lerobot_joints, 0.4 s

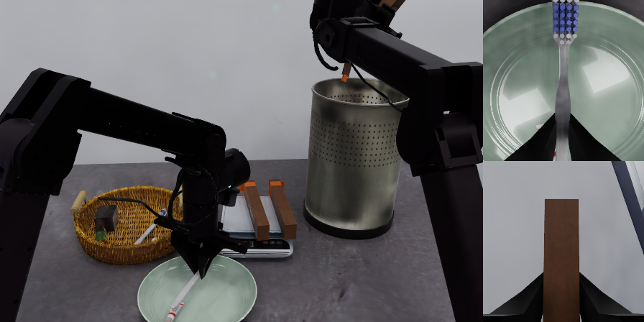R joints 17 125 132 7 68 13, 567 -312 452, 61 -79 7, -69 -57 -44, 24. L joints -43 116 89 -64 -2 -14, 278 55 53, -2 4 -100, -49 -87 -2, 9. Camera -327 3 545, 91 -3 -42, -3 -100 0
{"right_j1.pos": 16.6, "right_j2.pos": 124.6, "right_j3.pos": 132.2, "right_j4.pos": 7.3, "right_j5.pos": 68.1, "right_j6.pos": 13.3, "right_grip.pos": 27, "left_j1.pos": -42.6, "left_j2.pos": 116.1, "left_j3.pos": 88.7, "left_j4.pos": -63.9, "left_j5.pos": -2.3, "left_j6.pos": -13.8, "left_grip.pos": 11}

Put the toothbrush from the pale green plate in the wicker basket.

{"right_j1.pos": 16.6, "right_j2.pos": 124.8, "right_j3.pos": 132.1, "right_j4.pos": 7.5, "right_j5.pos": 67.8, "right_j6.pos": 13.2, "right_grip.pos": 21, "left_j1.pos": -42.7, "left_j2.pos": 115.9, "left_j3.pos": 88.9, "left_j4.pos": -64.0, "left_j5.pos": -2.3, "left_j6.pos": -13.8, "left_grip.pos": 0}
